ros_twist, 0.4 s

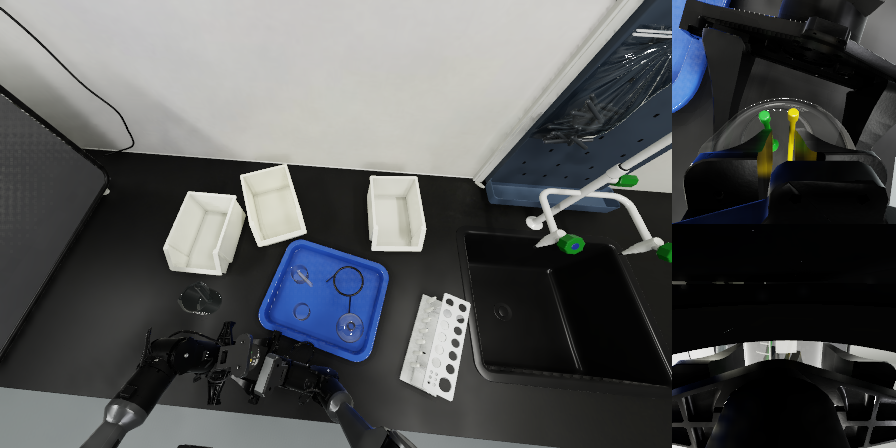R 240 224 60, 20 98 -4, -98 20 1, 75. L 241 221 66, -4 -34 -94, -99 -10 8, 15. Camera 280 -5 776, 45 2 -89, 7 -100 1

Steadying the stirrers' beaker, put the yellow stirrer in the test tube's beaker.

right_twist: {linear: {x: 0.003, y: -0.005, z: -0.001}, angular: {x: 0.00, y: 0.02, z: -0.01}}
right_gripper: {position: 0.072}
left_twist: {linear: {x: 0.001, y: 0.001, z: 0.000}, angular: {x: 0.00, y: -0.01, z: 0.01}}
left_gripper: {position: 0.002}
